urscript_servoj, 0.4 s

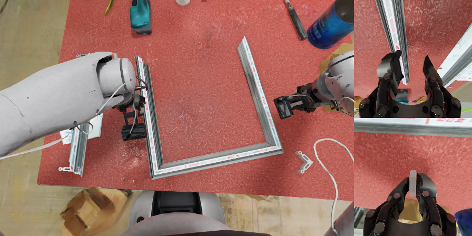R joints 50 -79 -113 -84 -42 -32 -36, 429 -430 56, 0 1 -100, 98 22 0, 13. L joints -51 -78 59 -94 95 -34 41, 422 141 97, -1 1 -100, -13 99 1, 38. Camera 234 -2 753, 22 -1 -97, -4 -100 0
servoj([0.8784, -1.3784, -1.9730, -1.4692, -0.7251, -0.5617, -0.6280]) # right
rq_move(228) # right
servoj([-0.8946, -1.3638, 1.0376, -1.6412, 1.6520, -0.5948, 0.7084]) # left
rq_move(176) # left

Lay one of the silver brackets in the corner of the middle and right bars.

servoj([1.0154, -1.4551, -1.9401, -1.6993, -0.6397, -0.5414, -0.5053]) # right
rq_move(255) # right
servoj([-0.9813, -1.2417, 1.1363, -1.7346, 1.7435, -0.5236, 0.7399]) # left
rq_move(174) # left
